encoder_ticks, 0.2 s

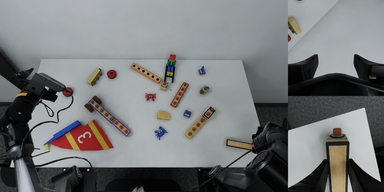R joints -46 85 -37 -18 42 71, 134 -501 52, -6 -23 -97, -97 24 1, 31. L joints 29 60 -54 -38 33 86, 332 378 318, 87 12 -47, 24 73 64, 73. Camera -4 14 884, 42 -1 -91, 1 -100 1
1528,3011,1622,1840,2528,2858,31,2372,2725,1429,1612,2427,3029,73

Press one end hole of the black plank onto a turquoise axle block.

1528,3017,1635,1834,2515,2862,16,2372,2725,1429,1612,2427,3029,73
